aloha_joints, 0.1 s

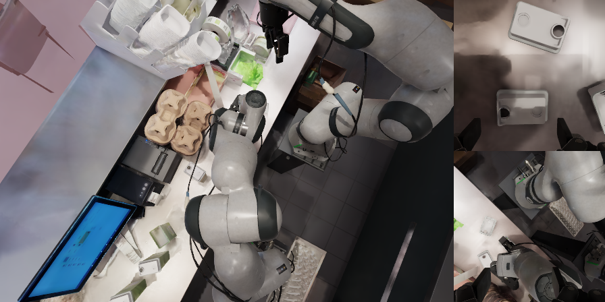R joints -17 -33 1 -119 10 65 120, 260 -330 492, -31 24 -92, -65 66 39, 74. L joints -34 28 -29 -122 23 144 -77, 249 -207 61, 0 0 -100, -6 -100 0, 89. Camera 185 125 1210, 8 -16 -98, -88 -47 0
[-0.589, 0.484, -0.514, -2.134, 0.397, 2.520, -1.339, 1.00, -0.293, -0.574, 0.011, -2.078, 0.167, 1.131, 2.099, 0.83]

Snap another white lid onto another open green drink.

[-0.639, 0.537, -0.459, -2.119, 0.437, 2.560, -1.386, 1.00, -0.293, -0.574, 0.011, -2.078, 0.167, 1.131, 2.099, 0.83]
